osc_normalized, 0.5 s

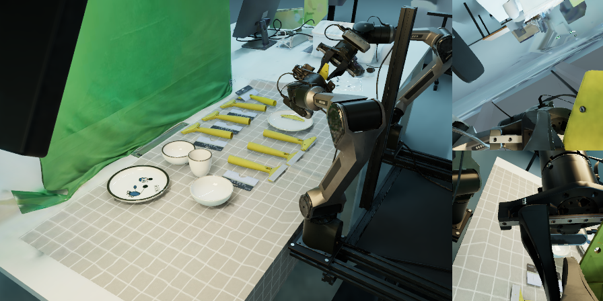R 149 -33 323, 11 94 -32, 89 5 46, 28. L 163 -25 306, 15 -98 -12, 87 7 49, 56. Camera -250 1087 746, 48 -71 -52, -83 -56 0

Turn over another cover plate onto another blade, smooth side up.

[0.004, 0.001, -0.003, 0.000, 0.000, 0.000, 0.57, 0.000, -0.001, -0.002, 0.000, 0.000, 0.000, -0.14]
